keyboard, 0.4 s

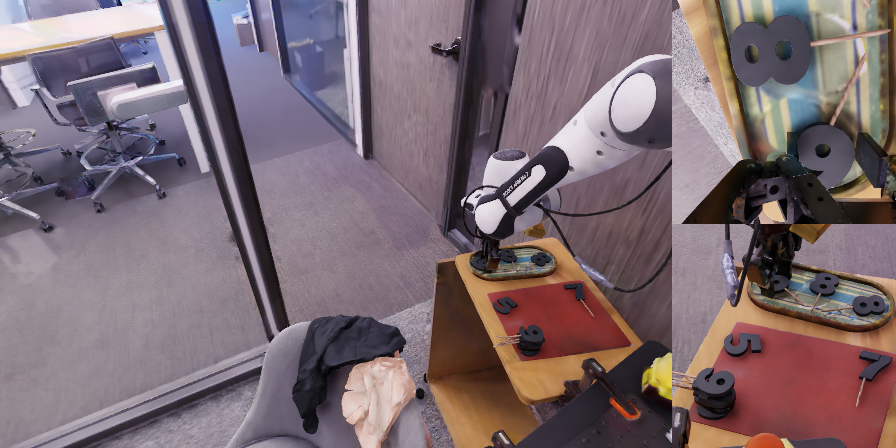R 333 825 776, 0 100 0, -14 0 -99, 48. Camera 839, -6 64 77, 100 10 0

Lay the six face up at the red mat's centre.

> d1 r13 s2 e1 x46
